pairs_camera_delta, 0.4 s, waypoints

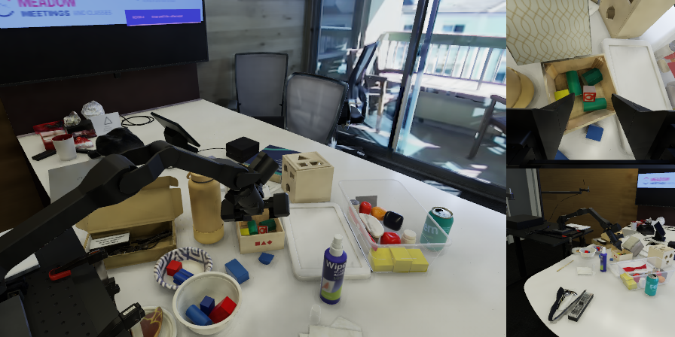R 23 143 904, 25 50 83, 97 -12 -22, 58. Camera 638, -1 -89 -46

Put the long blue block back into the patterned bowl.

position x=-4 y=-15 z=-17 rotation rx=+0.0 ry=-0.1 rz=+0.3 grip=+12
